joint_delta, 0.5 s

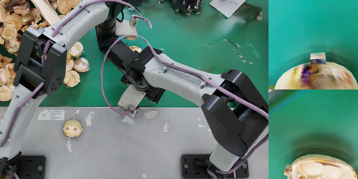R joints 46 106 66 -50 10 -102, 243 -90 21, 12 -12 -99, 53 84 -4, 75. L joints -33 148 128 -71 0 47, 409 28 -7, -1 1 -100, -99 -17 1, 48. Camera -7 -8 849, 28 -6 -96, -1 -100 6

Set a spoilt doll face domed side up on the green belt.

R487535460596528502501 L498496507491495498522
